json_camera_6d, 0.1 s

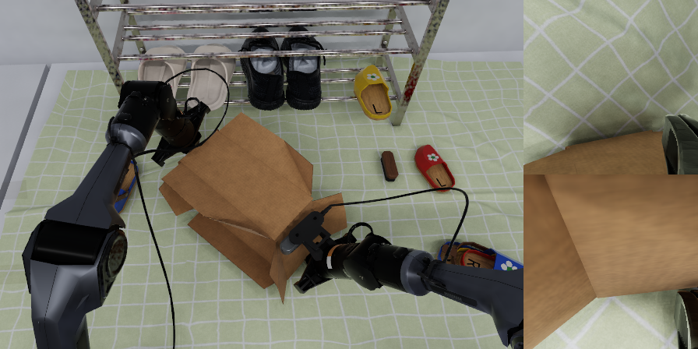R 96 173 792, -28 23 93, 73 -58 36, 0. L -143 -58 827, 15 27 95, 63 -77 12, 0. Camera 777, 0 -54 -84
{"right": {"position": [0.096, 0.173, 0.792], "rotation": [-0.629, -0.777, 0.008, 0.727, -0.584, 0.361], "gripper": 0.000}, "left": {"position": [-0.143, -0.058, 0.827], "rotation": [-0.760, -0.582, 0.289, 0.631, -0.767, 0.115], "gripper": 0.000}}

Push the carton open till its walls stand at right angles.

{"right": {"position": [0.092, 0.166, 0.785], "rotation": [-0.571, -0.812, -0.123, 0.735, -0.572, 0.363], "gripper": 0.000}, "left": {"position": [-0.121, -0.048, 0.808], "rotation": [-0.764, -0.594, 0.253, 0.633, -0.767, 0.110], "gripper": 0.000}}
